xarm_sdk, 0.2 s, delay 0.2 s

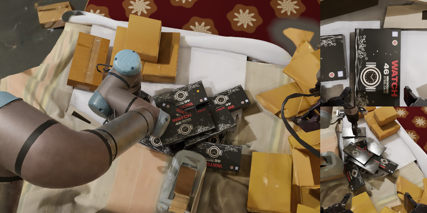R 510 -355 403, 19 33 -93, 87 -50 0, 87. L 622 117 37, 1 5 -100, 43 90 5, 87. Camera 119 -44 1271, 38 4 -92, 11 -99 0
right.set_servo_cartesian([510.2, -354.8, 403.4, -179.9, -22.1, 60.2])
right.set_gripper_position(842)
left.set_servo_cartesian([621.6, 116.6, 37.2, 177.4, -0.6, 154.7])
left.set_gripper_position(846)

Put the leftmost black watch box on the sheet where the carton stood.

right.set_servo_cartesian([510.4, -354.9, 403.4, -179.9, -22.1, 60.1])
right.set_gripper_position(850)
left.set_servo_cartesian([621.0, 117.5, 14.5, 177.3, -0.7, 154.5])
left.set_gripper_position(850)
